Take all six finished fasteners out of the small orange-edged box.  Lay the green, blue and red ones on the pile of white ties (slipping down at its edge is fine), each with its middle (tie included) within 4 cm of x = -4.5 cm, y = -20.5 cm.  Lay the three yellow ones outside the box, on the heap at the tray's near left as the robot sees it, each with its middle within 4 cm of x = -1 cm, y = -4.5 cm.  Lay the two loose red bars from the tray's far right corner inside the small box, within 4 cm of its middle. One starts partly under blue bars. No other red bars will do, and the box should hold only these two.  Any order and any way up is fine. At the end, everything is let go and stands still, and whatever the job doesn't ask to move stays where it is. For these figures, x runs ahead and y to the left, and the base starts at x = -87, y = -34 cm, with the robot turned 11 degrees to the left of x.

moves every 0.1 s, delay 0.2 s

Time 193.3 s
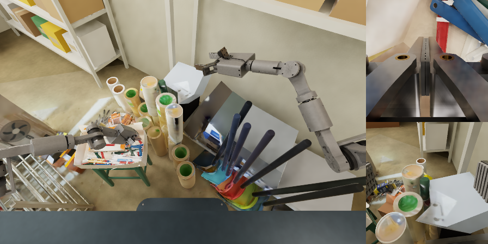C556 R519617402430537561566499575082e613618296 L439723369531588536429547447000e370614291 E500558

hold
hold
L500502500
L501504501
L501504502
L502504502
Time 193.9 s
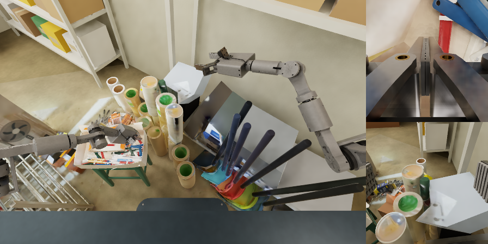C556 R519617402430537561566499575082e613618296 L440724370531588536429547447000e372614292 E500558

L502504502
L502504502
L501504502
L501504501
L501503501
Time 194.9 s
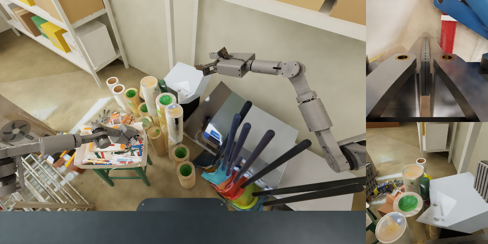C556 R519617402430537561566499575082e613618296 L441727371531588536429547447000e376614293 E500558

hold
L500500500
hold
hold
hold
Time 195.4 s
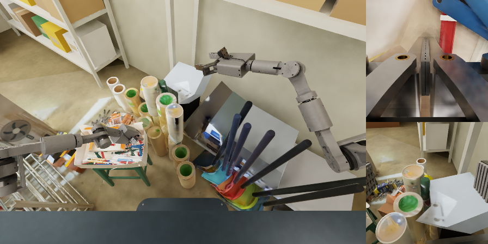C556 R519617402430537561566499575082e613618296 L441728372531588535429547447000e376615293 E500558

L497500498
L495500496
L494501496
L493502495
L495501497
hold
L501497500
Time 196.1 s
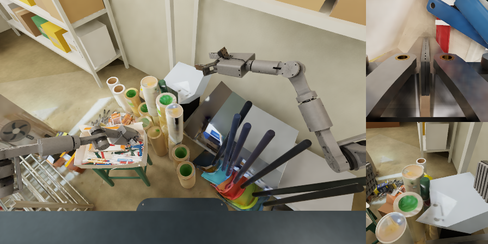C556 R519617402430537561566499575082e613618296 L440728370532588535429547448000e375614292 E500558

L501493501
L499492500495499506517
L497493498490499512517
L500492499489499513517
L500493498489499512505
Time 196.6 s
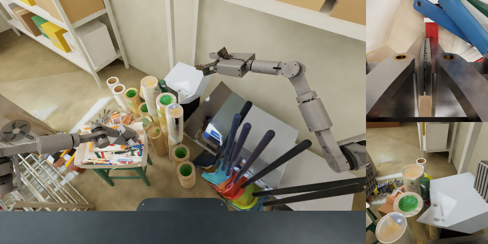C556 R519617402430537561566499575082e613618296 L437727368525592530427538444006e375613295 E500558

L499495497490500511500
L498496498492500510500
L499497498494499508500
L500498499496500504500
L502501501
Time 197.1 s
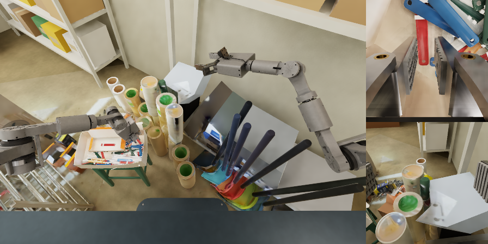C556 R519617402430537561566499575082e613618296 L435724366504599513423512437016e387608306 E500558

L502503502
L502504502
L502504502
L501503501
L501501500
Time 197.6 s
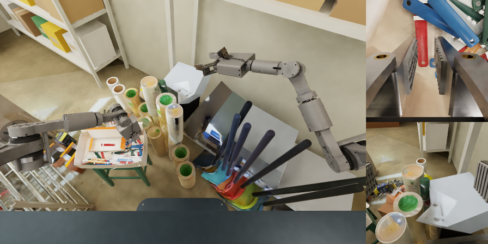C556 R519617402430537561566499575082e613618296 L436725367502599510423508437016e392608308 E500558

hold
hold
L500502500500499500500
L500504500500498500500
L501505501
L502505501500498501500
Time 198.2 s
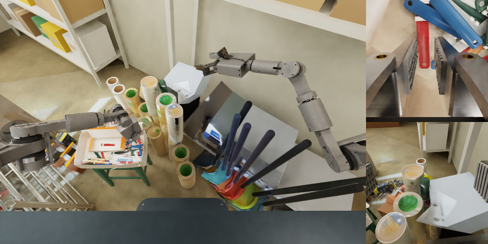C556 R519617402430537561566499575082e613618296 L436726367502599510423508437016e394608308 E500558

L502504501
L503504500501498500500
L501503500
L500502500
L500502500
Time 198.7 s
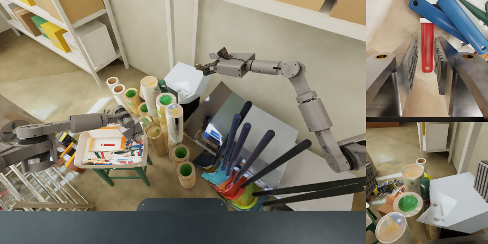C556 R519617402430537561566499575082e613618296 L437728368501599511425508434016e397609308 E500558

L500500500
L500500500
hold
hold
L500500500500500500496
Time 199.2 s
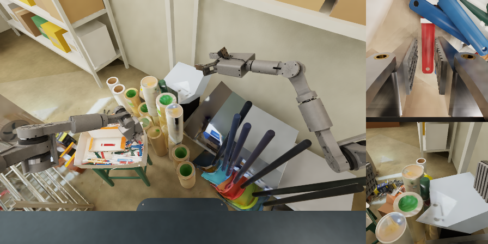C556 R519617402430537561566499575082e613618296 L437728368501599511425508434016e397609308 E500558

hold
hold
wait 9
L499501500500500500506
L499500499500500500506
L499500499500500500505
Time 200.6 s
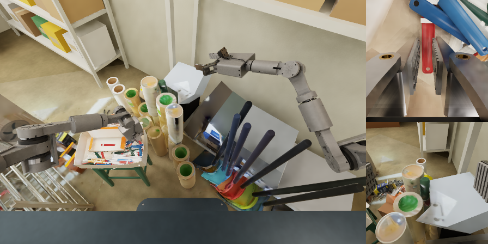C556 R519617402430537561566499575082e613618296 L437728368501599511425508434012e397609308 E500558

L499501499
hold
hold
hold
hold
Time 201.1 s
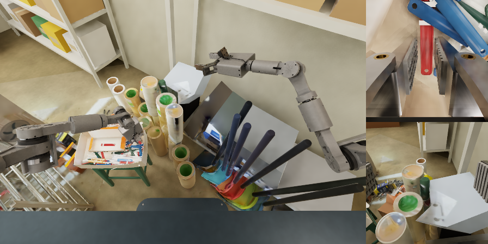C556 R519617402430537561566499575082e613618296 L437728367501599511425508434016e397609307 E500558

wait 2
L500501500
L500502500
L500502500
hold
L500502500
L500500500
L500500500
hold
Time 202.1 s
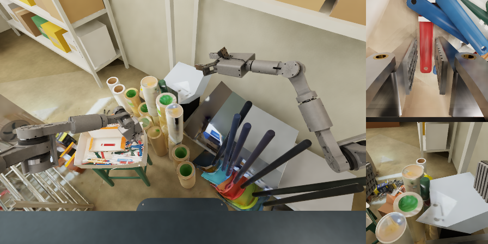C556 R519617402430537561566499575082e613618296 L437728368501599512426508434016e397609307 E500558

L500500500
L500499500
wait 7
L500500500500500500496
hold
hold
hold
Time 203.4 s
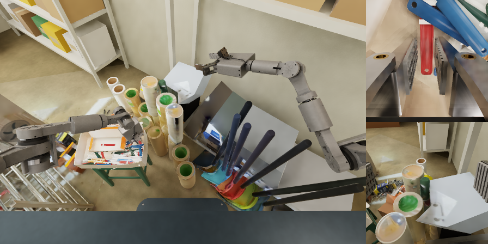C556 R519617402430537561566499575082e613618296 L437728367501599512425509434015e397609307 E500558

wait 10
L500501500500500500493
L500501500500500500493
hold
L501500500500500500506
L500500500500500500506
